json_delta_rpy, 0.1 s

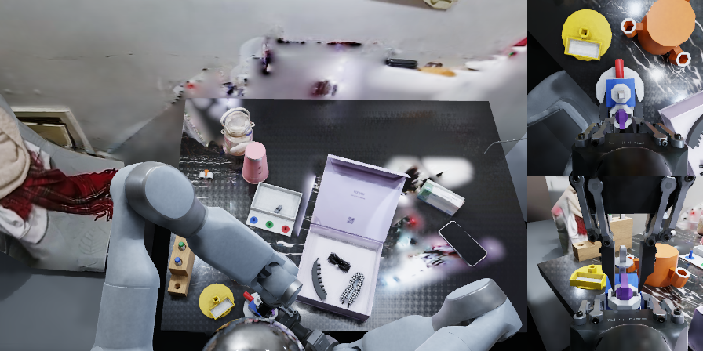R 277 -5 39, 57 72 -39, 78 -62 0, 48. L 258 -33 87, 0 0 -100, 76 -65 0, 27. Camera -31 -5 1344, 49 0 -87, 3 -100 1

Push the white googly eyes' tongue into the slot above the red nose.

{"right": {"grip": 0.04}, "left": {"position": {"x": 2.1, "y": -0.2, "z": 19.6}, "rotation": {"roll": -0.1, "pitch": -0.1, "yaw": 0.2}, "grip": 0.28}}
